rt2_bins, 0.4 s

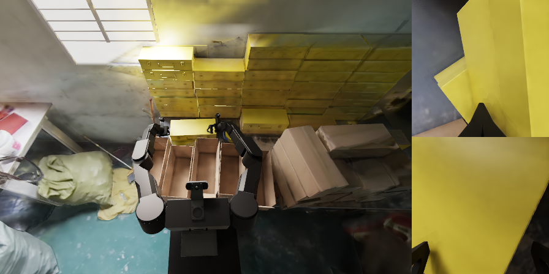R 661 -103 162, 30 57 -76, 40 -80 -44, 100. L 659 239 128, 24 -52 -82, -15 -86 49, 0. Camera -148 -44 1335, 54 0 -84, -3 -100 -2

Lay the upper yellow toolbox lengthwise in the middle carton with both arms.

0 129 136 127 128 128 128 1 128 125 127 128 128 128 255
